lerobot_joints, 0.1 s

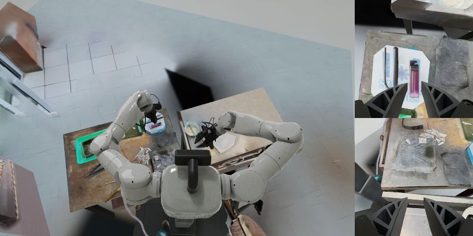R joints 10 -40 -41 -104 49 0 44, 318 -69 150, -21 61 -77, 95 32 0, 24. L joints 34 -47 -32 -81 7 55 -77, 489 203 134, 9 -19 -98, -90 -44 0, 30. Camera -191 49 1347, 50 1 -87, 2 -100 0
{"right_j1.pos": 10.5, "right_j2.pos": -39.7, "right_j3.pos": -41.4, "right_j4.pos": -104.2, "right_j5.pos": 48.7, "right_j6.pos": -0.2, "right_j7.pos": 44.2, "right_grip.pos": 27, "left_j1.pos": 33.8, "left_j2.pos": -46.7, "left_j3.pos": -32.2, "left_j4.pos": -80.7, "left_j5.pos": 7.2, "left_j6.pos": 54.7, "left_j7.pos": -76.8, "left_grip.pos": 33}

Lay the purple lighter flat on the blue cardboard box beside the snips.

{"done": true}
